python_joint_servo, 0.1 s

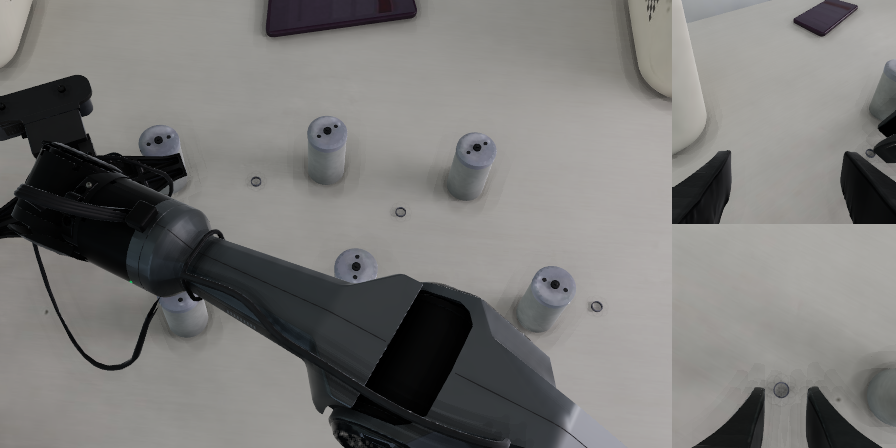R joints 59 153 -137 -24 55 48, 376 187 32, 51 18 -84, 36 -93 2, 24. L joints 33 114 -48 91 -64 -31, 388 317 101, 65 -64 -41, -70 -71 0, 61. Camera -2 -6 701, 46 -3 -89, -1 -100 3
right.servo_j([1.036, 2.662, -2.389, -0.418, 0.965, 0.831])
right.gripper.move(0.024)
left.servo_j([0.569, 1.985, -0.837, 1.593, -1.112, -0.545])
left.gripper.move(0.061)

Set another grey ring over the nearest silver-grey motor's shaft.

right.servo_j([1.036, 2.667, -2.368, -0.452, 0.912, 0.868])
right.gripper.move(0.025)
left.gripper.move(0.062)
